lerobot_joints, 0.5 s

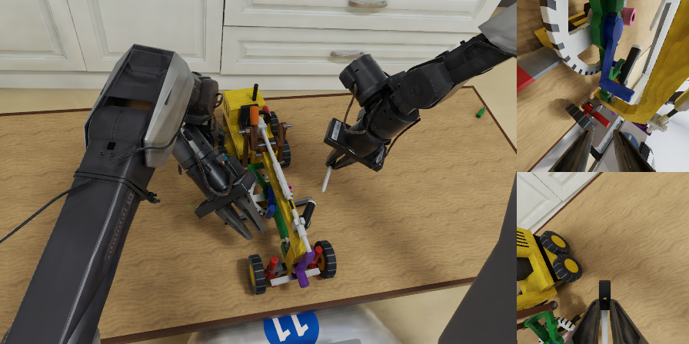R joints 30 119 -72 8 -4 55, 369 -115 391, 20 23 -95, -45 -84 -29, 12. L joints -25 147 -114 73 -43 13, 253 63 391, -69 -53 -49, -8 -62 78, 25. Camera -39 181 992, 54 -20 -81, -19 -97 12
{"right_j1.pos": 29.6, "right_j2.pos": 119.4, "right_j3.pos": -71.7, "right_j4.pos": 7.8, "right_j5.pos": -4.0, "right_j6.pos": 54.6, "right_grip.pos": 13, "left_j1.pos": -24.7, "left_j2.pos": 146.8, "left_j3.pos": -114.5, "left_j4.pos": 72.7, "left_j5.pos": -43.4, "left_j6.pos": 13.3, "left_grip.pos": 27}

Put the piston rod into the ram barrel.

{"right_j1.pos": 31.4, "right_j2.pos": 119.5, "right_j3.pos": -69.8, "right_j4.pos": 5.5, "right_j5.pos": -5.0, "right_j6.pos": 58.2, "right_grip.pos": 0, "left_j1.pos": -24.7, "left_j2.pos": 146.8, "left_j3.pos": -114.5, "left_j4.pos": 72.7, "left_j5.pos": -43.4, "left_j6.pos": 13.3, "left_grip.pos": 27}
